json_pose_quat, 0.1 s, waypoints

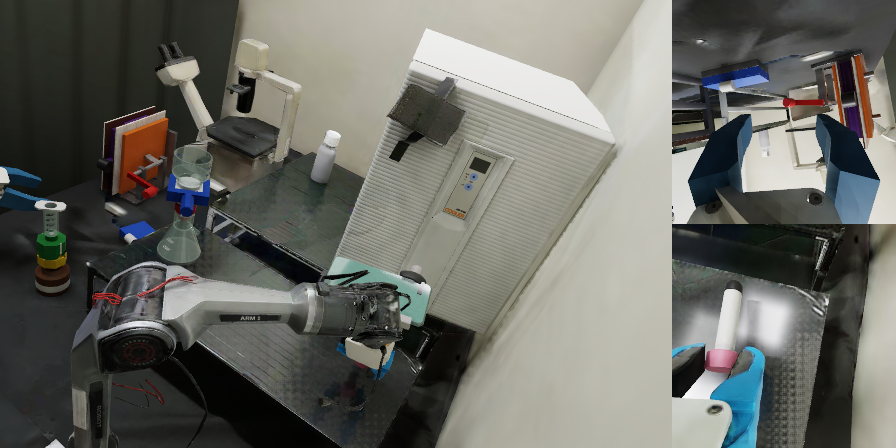R 351 -510 199, 60 1 -80, 8 -100 5, 25. L 368 266 134, 85 -34 -40, 43 89 14, 60. Camera -253 -536 786, 83 21 -51, 40 -87 29
{"right": {"position": [0.351, -0.510, 0.199], "rotation": [0.008, 0.948, 0.047, 0.314], "gripper": 0.025}, "left": {"position": [0.368, 0.266, 0.134], "rotation": [0.544, 0.223, 0.807, -0.062], "gripper": 0.060}}

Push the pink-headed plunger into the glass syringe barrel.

{"right": {"position": [0.401, -0.458, 0.304], "rotation": [0.121, 0.887, 0.259, 0.363], "gripper": 0.000}, "left": {"position": [0.368, 0.266, 0.135], "rotation": [0.542, 0.229, 0.806, -0.062], "gripper": 0.061}}
